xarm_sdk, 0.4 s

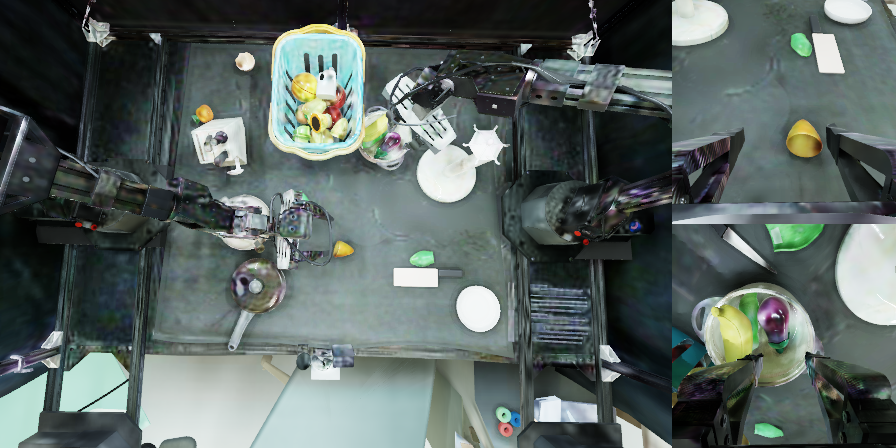R 151 -124 96, -2 11 -99, -75 -66 -6, 35. L -58 21 79, -6 -86 -50, -100 3 8, 61. Camera -101 7 717, 10 -1 -99, 3 -100 1
right.set_servo_cartesian([150.9, -124.3, 95.6, -176.8, 5.2, -48.5])
right.set_gripper_position(485)
left.set_servo_cartesian([-57.8, 21.3, 78.8, 171.5, -59.5, -84.4])
left.set_gripper_position(850)

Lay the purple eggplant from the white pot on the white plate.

right.set_servo_cartesian([151.1, -123.7, 85.5, -176.6, 5.3, -48.3])
right.set_gripper_position(475)
left.set_servo_cartesian([-57.8, 21.0, 79.1, 171.5, -59.6, -84.4])
